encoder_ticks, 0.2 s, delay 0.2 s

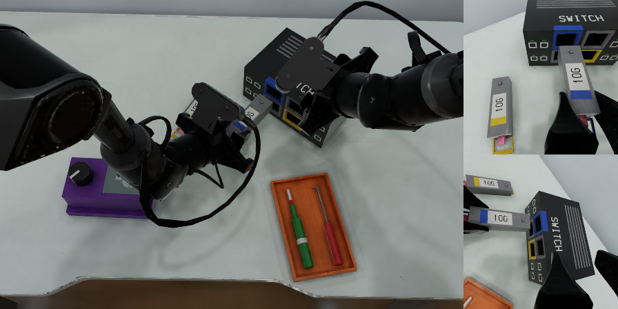R joints 24 115 -49 23 -17 -55, 419 -142 166, 68 18 -71, 63 -64 45, 47. L joints -38 144 -61 0 -45 2, 393 -16 72, 62 -53 -58, -64 -77 1, 30. Camera 1 0 707, 48 -1 -88, 0 -100 1
2324,3354,1487,2306,1851,1424,47,1614,3683,1354,2050,1532,2071,30

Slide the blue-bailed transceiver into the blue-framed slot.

2324,3354,1487,2306,1851,1424,48,1618,3686,1331,2054,1551,2070,0
